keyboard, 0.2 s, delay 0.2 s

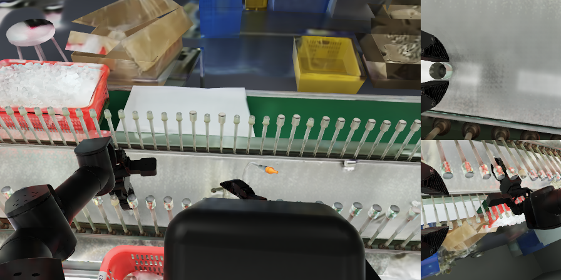R 37 673 429, -56 36 75, 14 -85 51, 44. L -262 972 589, 9 100 2, 9 1 -100, 27. Camera 1063, 0 75 67, 100 0 0

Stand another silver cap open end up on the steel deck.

R> i2 q2 l4 L> d1 r17 q1 z9
